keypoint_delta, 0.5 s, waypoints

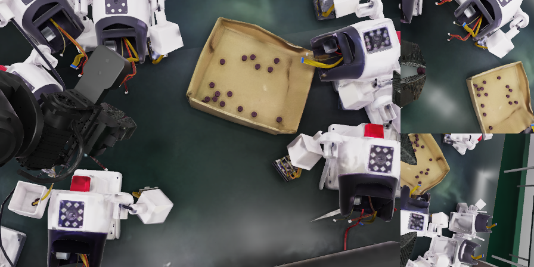R 334 640 267, -35 58 74, 90 -1 44, 95. L -141 767 196, 22 92 31, 80 1 -60, 11. Camera 996, 0 98 22, 100 0 0

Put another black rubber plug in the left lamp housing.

L377479410488507481498508479
